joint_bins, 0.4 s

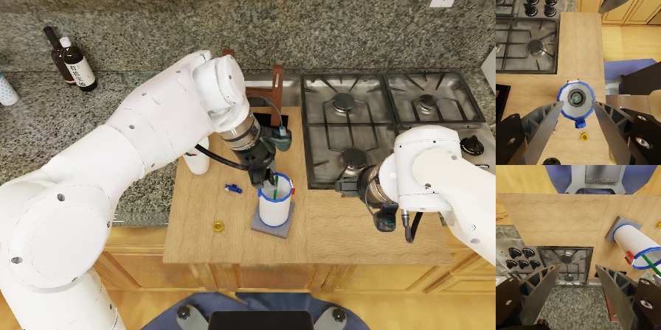R joints 89 -35 -56 -122 14 -43 69, 377 -212 244, 43 0 -91, -1 100 -1, 59. L joints -61 -81 58 -81 -98 23 -67, 413 -25 220, -3 -37 -93, -100 -1 3, 46. Camera -3 -2 877, 57 4 -82, 3 -100 -3

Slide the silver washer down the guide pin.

128 128 128 128 128 128 128 179 121 131 129 144 132 130 105 139
